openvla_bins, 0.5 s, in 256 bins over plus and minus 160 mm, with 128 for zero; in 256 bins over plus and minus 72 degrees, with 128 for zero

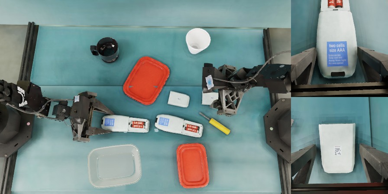R 222 2 856, -30 26 92, 10 -95 30, 56. L -115 82 830, 81 25 54, -9 95 -30, 52. Camera 835, 0 -29 -96

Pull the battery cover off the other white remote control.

130 119 99 128 128 128 222 128 128 128 128 128 128 47
